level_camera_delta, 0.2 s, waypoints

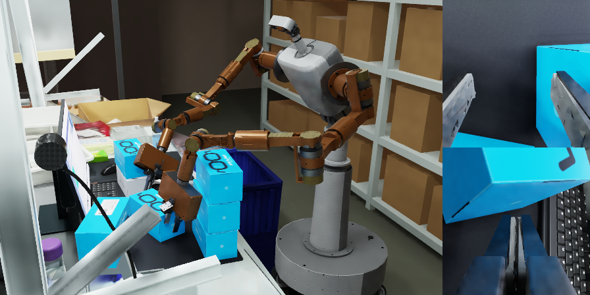R -270 708 1505, -26 64 -72, -75 -60 -27, 0. L -156 715 1259, -26 96 5, -60 -21 77, 40. Camera 1279, 0 34 94, 100 0 0

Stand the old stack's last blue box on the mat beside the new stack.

R499504496499500500501 L499503503499500500501
